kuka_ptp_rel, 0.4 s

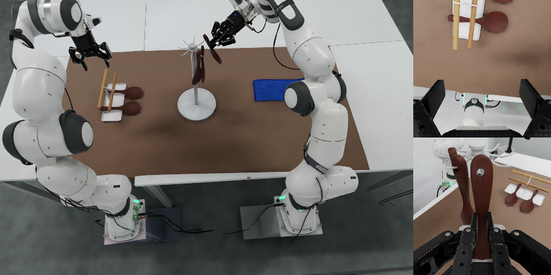R joints 1 39 18 -56 55 76 -100, 574 -37 364, -51 77 -39, 83 56 0, 15. L joints -3 -3 -1 -92 -1 79 -6, 487 443 345, -20 -2 -98, 15 -99 -1, 88. Camera -240 -7 1156, 43 1 -90, -3 -100 -2

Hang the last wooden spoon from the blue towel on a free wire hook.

R: PTP_REL {A1 -0.03, A2 -0.08, A3 -0.01, A4 -0.15, A5 0.02, A6 0.02, A7 -0.07}
R: GRIP(0.4)
